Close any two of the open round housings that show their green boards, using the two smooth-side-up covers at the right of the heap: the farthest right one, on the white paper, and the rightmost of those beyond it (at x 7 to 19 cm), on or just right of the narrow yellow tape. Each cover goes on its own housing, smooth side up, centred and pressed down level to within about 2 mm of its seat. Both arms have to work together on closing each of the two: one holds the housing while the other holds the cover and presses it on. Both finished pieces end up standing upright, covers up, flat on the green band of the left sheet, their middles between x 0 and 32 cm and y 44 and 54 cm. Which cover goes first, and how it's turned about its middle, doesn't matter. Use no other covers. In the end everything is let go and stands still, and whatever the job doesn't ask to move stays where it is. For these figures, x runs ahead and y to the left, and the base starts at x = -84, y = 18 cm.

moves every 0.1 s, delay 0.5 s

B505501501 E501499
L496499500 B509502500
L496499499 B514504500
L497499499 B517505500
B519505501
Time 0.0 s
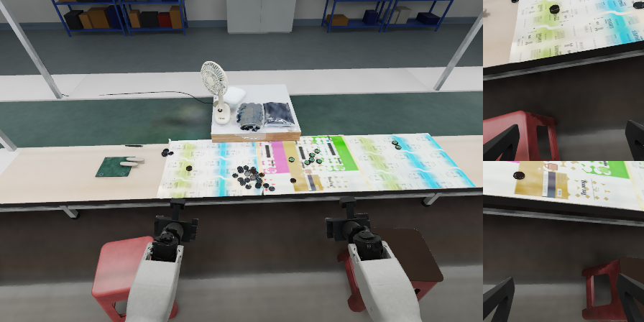C547 R586691360507563577599484503089e580657210 L444693360493563578599515496089e449657210 E500547

B519505501
B519505500
B519505500
B519505500
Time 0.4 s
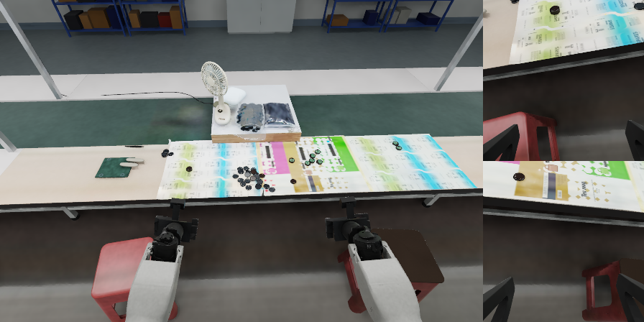C546 R591689366507563578599484504089e586655215 L449691364492563577599515497089e456655213 E500547

B519505500
B519506500
B518506500
B518506500
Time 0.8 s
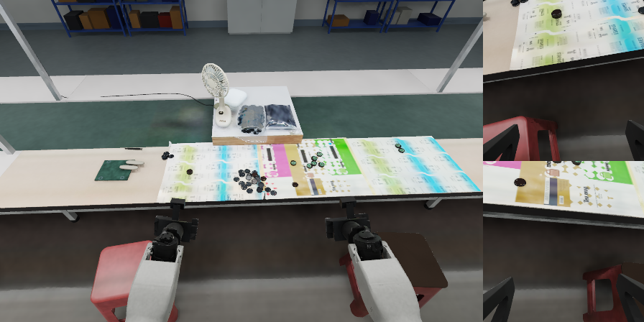C546 R587688362506563578599484505089e582654211 L444689360492563577599515498089e452654209 E500547

B518505500
B519505500
B519505500
B519505500
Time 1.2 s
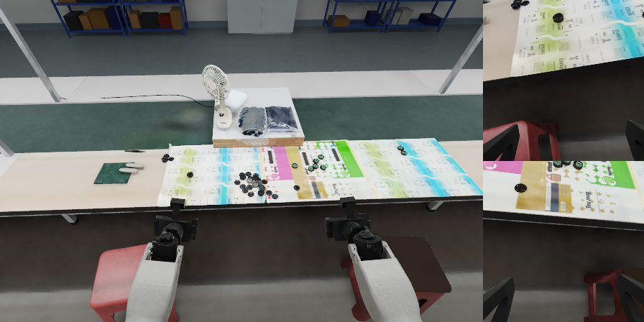C547 R585692360507563578599484504089e580658209 L443693359492563578599515497089e450658208 E500547

B519505500
B519505500
B519505500
B519506500
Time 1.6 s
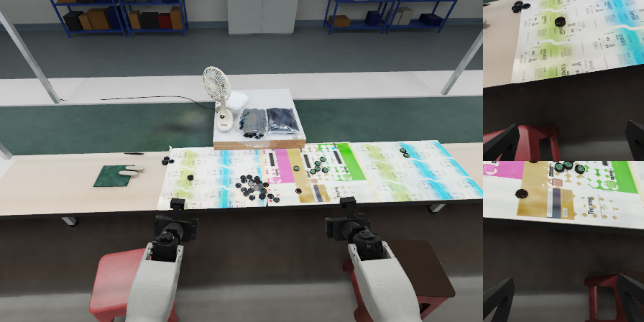C546 R588688362507563577599484503089e581654212 L446689362493563578599515496089e451654211 E500547

B518506500
B518506500
B518505500
B519505500
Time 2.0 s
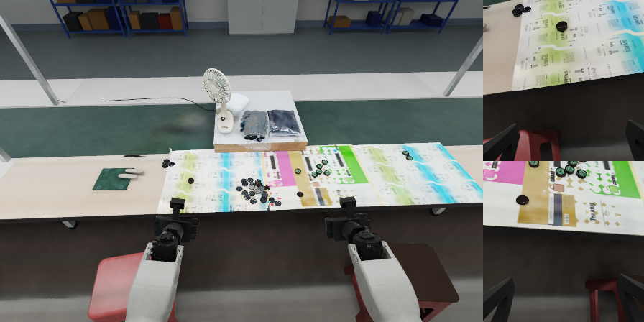C546 R588688360508563577599484502089e580654210 L445689362494563578599515496089e450654211 E500547

B519505500
B519505500
B519505500
B519505500
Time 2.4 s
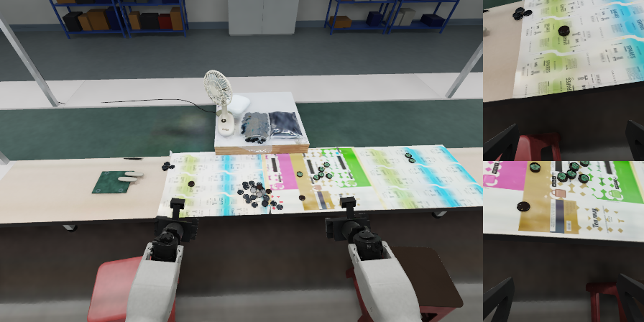C546 R588686361507563578599484504089e583652210 L446687360493563578599515497089e453652209 E500547

B518505500
B518506500
B518506500
B519506500
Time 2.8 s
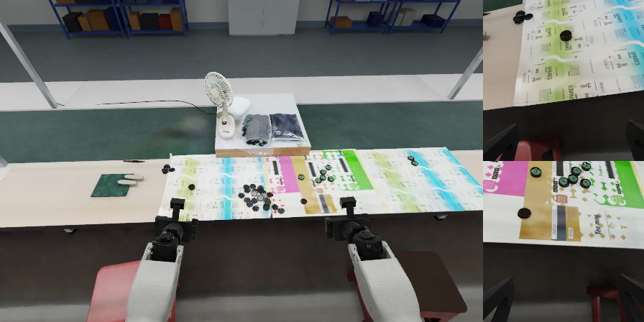C546 R589690363507563578599484504089e583656212 L446691361492563577599515497089e453656211 E500547

B519505500
B519505500
B519505500
B519505500
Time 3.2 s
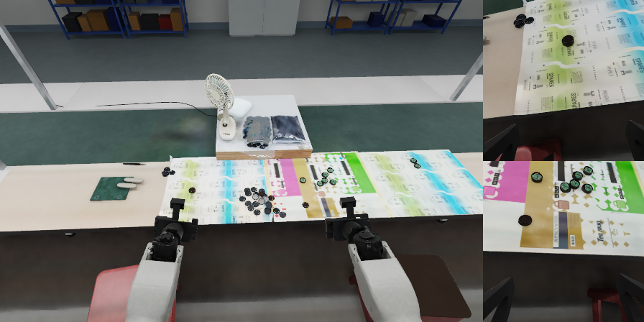C546 R588686363507563578599484504089e582652213 L446687362492563578599515497089e452652211 E500547

B519505500
B519505500
B519505500
B518505500
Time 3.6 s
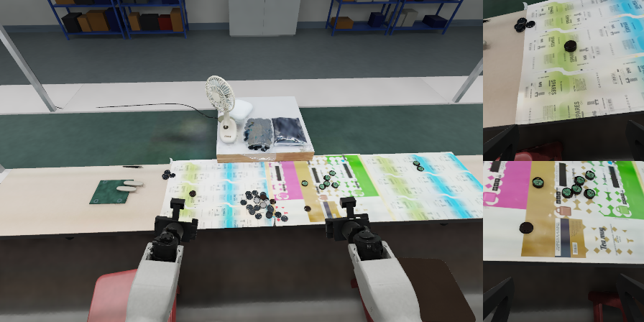C547 R585690359507563578599484504089e579656208 L443691358492563577599515497089e449656207 E500547

B518506500
B518506500
B519506500
B519505500
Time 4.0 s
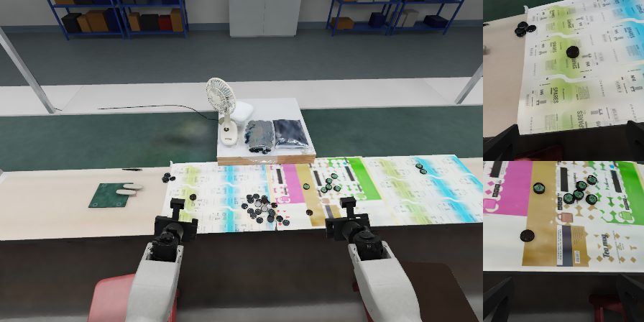C546 R588689362507563578599484504089e582654211 L446690361493563578599515497089e452655211 E500547

B519505500
B519505500
B519505500
B519505500
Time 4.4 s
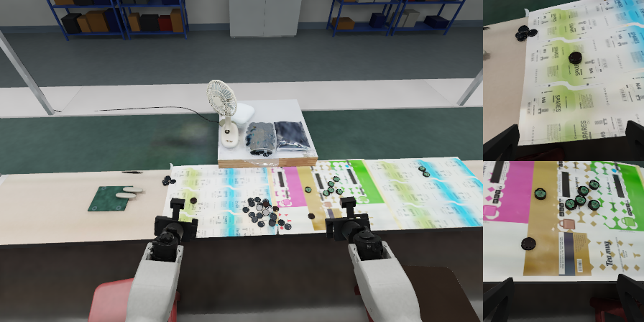C546 R588689362507563577599484503089e581655211 L446690362493563578599515497089e451655211 E500547

B519505500
B518505500
B518506500
B518506500
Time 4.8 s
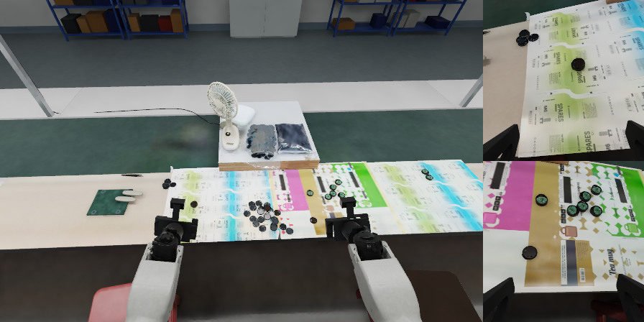C547 R589690360507563578599484504089e583656209 L447691359493563578599515497089e453656208 E500547

B519506500
B519505500
B519505500
B519505500
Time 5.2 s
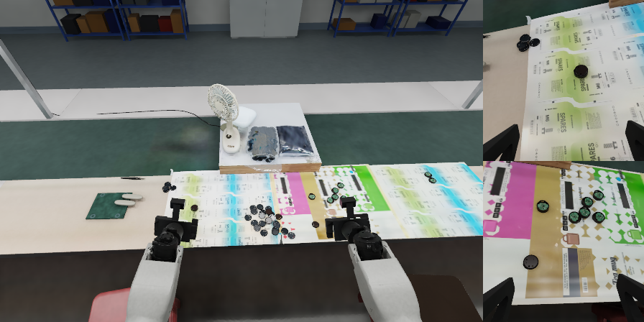C547 R586688359508563577599484503089e578654208 L444690360493563578599515496089e448654209 E500547

B519505500
B519505500
B519505500
B518505500
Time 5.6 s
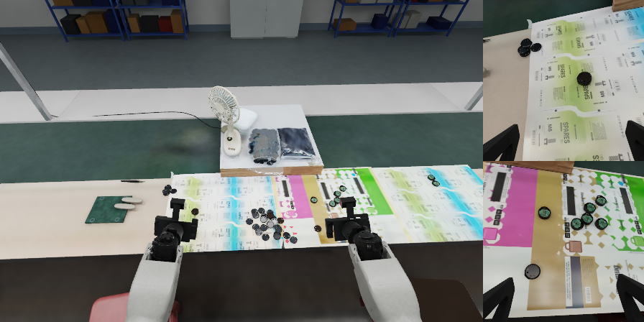C546 R584688361507563577599484503089e577653211 L441689361493563578599515496089e447654210 E500547

B518506500
B518506500
B519506500
B519505500
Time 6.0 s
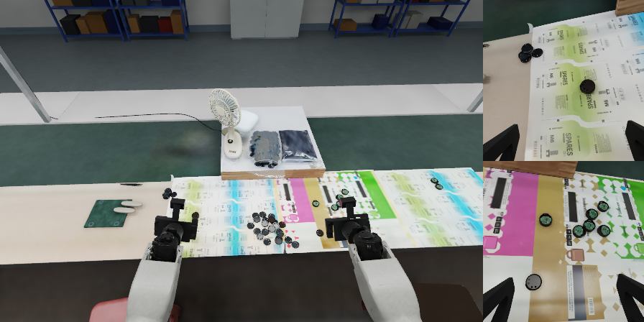C545 R586685363507563577599484503089e579651212 L444686363493563578599515496089e449651212 E500547

B519505500
B519505500
B519505500
B519505500
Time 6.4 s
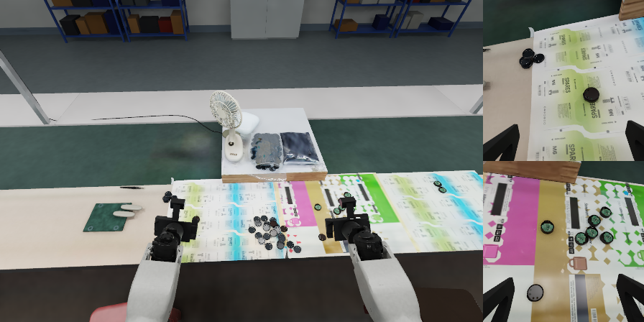C546 R589688363507563578599484504089e584654212 L447689362492563578599515497089e454654211 E500547

B519505500
B519505500
B514504500
B509503500
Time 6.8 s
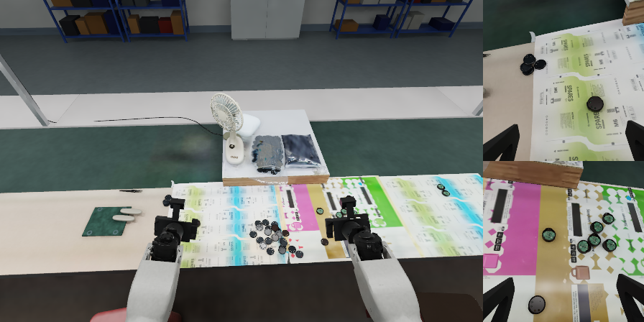C546 R587690361507563578599484504089e581656211 L444691360492563577599515497089e451656209 E500547

hold
hold
hold
hold
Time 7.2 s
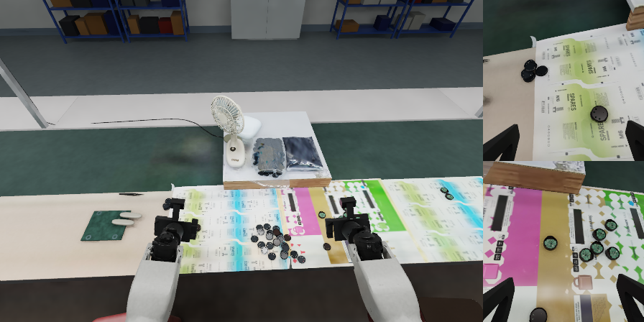C547 R588689359506563578599484504089e583655208 L446690358492563577599515498089e453655206 E500547

R499505508496499501472
R498511517492497502472
R500512528489496503485
R500510532488495503500
R501510533488495502500
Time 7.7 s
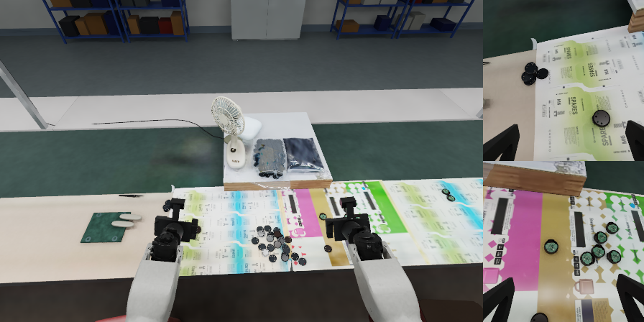C547 R588689358506563578599484504089e584655210 L446690357492563577599515498089e453655206 E500547

R501511533488496502500
R501513531488496503500
R501514530487496503500
R502518526490496502500
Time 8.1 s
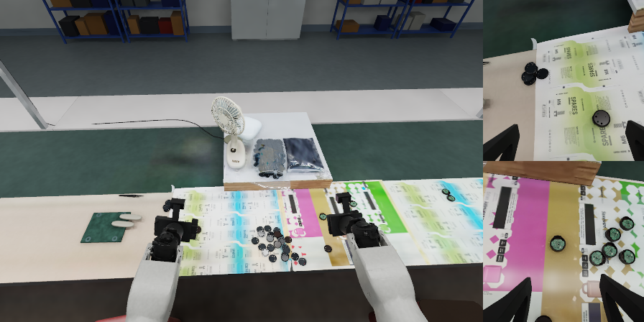C547 R587696365500574567599490511060e586654220 L446690357492563577599515498089e453655206 E500547

R504519523493498501500
R503513514496499501500
R500514505
R499517502
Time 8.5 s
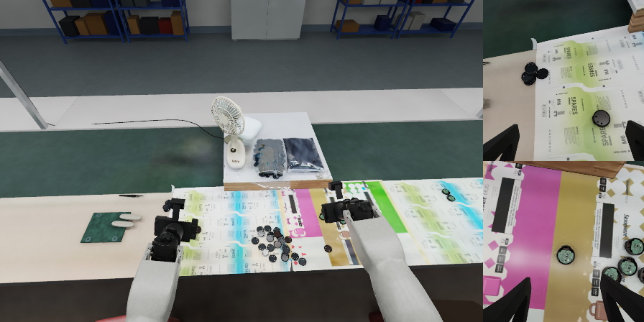C547 R586702375493584554598496519060e590650237 L446690357492563577599515498089e453655206 E500547

R498516502
R498514502
R497507502
R497504503
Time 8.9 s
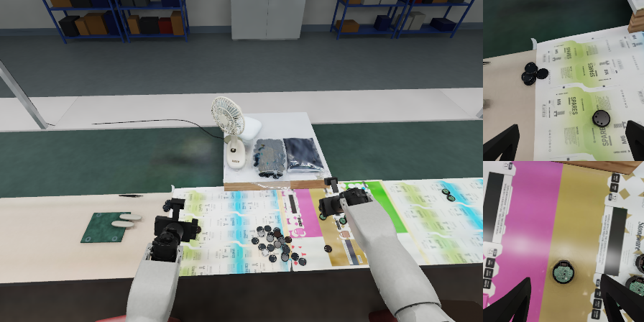C547 R587709382490588546598499522060e591646250 L446690357492563577599515498089e453655206 E500547

R499506502
R499507502
R498507500
R498507501
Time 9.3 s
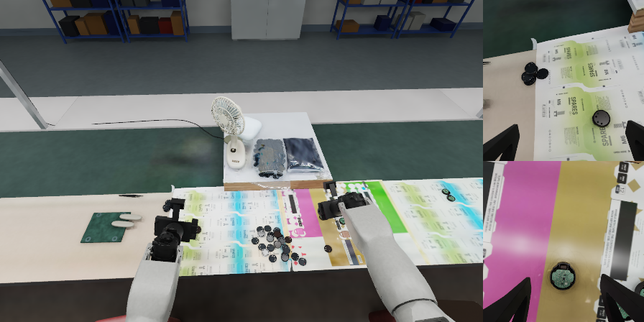C547 R587715382490589545598500522060e591645251 L446690357492563577599515498089e453655206 E500547

R498505501
R498502501
R499500501
R499499502
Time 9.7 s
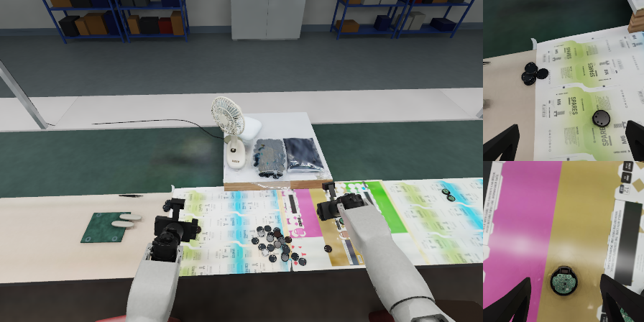C547 R587717383490588546598500522060e590645252 L446690357492563577599515498089e453655206 E500547

R499499502
hold
hold
hold
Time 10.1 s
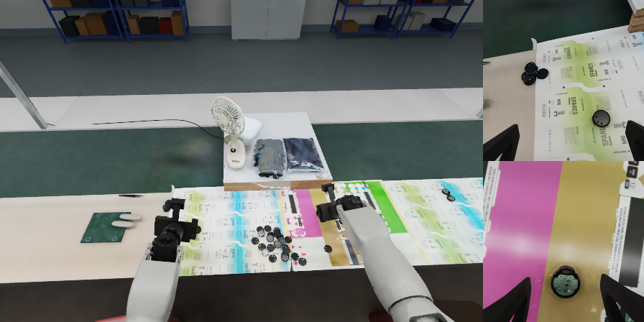C547 R587719383490588545598500522060e589645253 L446690357492563577599515498089e453655206 E500547

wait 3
R499505498
R499509497
R499511496
R499509497
R500508498
R500508498
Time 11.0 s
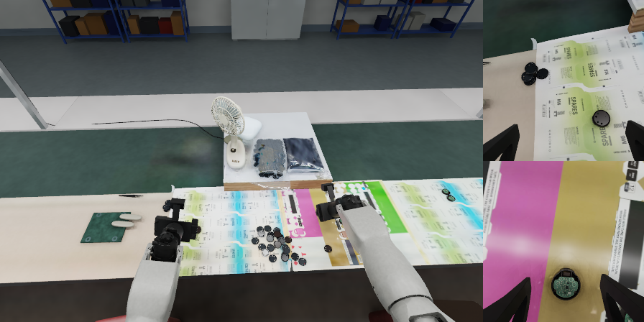C547 R586719383490588546598500522060e589645253 L446690357492563577599515498089e453655206 E500547

R500506499
R500504500
R500505501
R500503501
